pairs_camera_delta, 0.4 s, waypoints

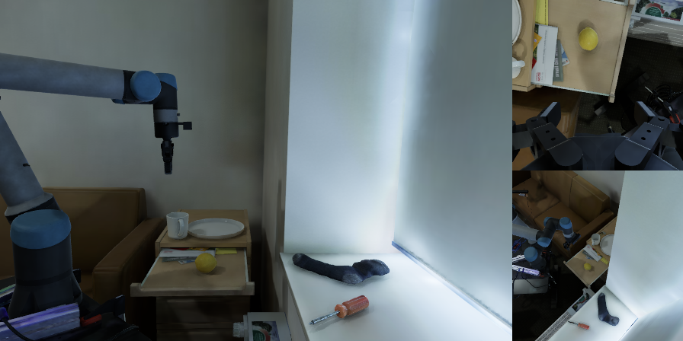R -284 1 1048, 1 99 12, 24 12 -96, 85. Camera 670, 2 -99 -13

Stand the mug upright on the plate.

position x=+12 y=+39 z=+170 rotation rx=-1.5 ry=-12.1 rz=-1.0
